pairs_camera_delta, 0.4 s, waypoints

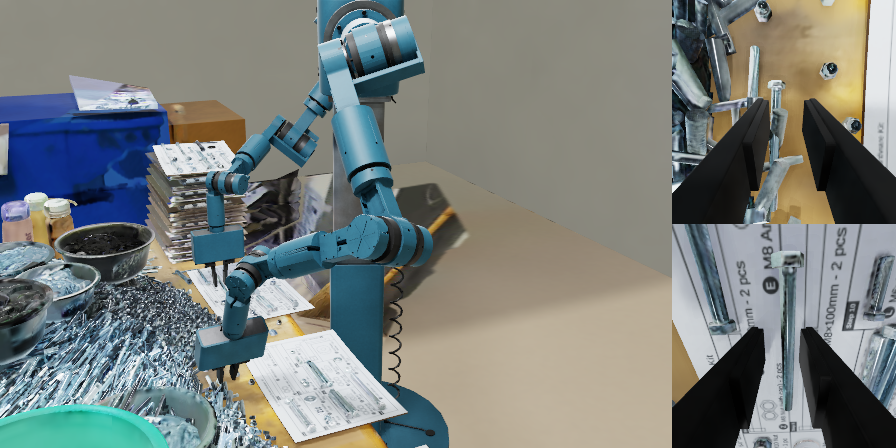R -330 162 2039, 0 94 34, 92 -14 37, 21. L -236 325 1544, -19 71 68, 90 -15 42, 21. Base. Camera 873, 0 -94 -34

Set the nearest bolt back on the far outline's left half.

R: position x=+5 y=+4 z=+0 rotation rx=-0.2 ry=-0.1 rz=-0.5 grip=-21 | L: position x=+0 y=+0 z=+0 rotation rx=+0.0 ry=+0.1 rz=+0.1 grip=-3 | base forward=+0 left=+0 turn_left=+0.0
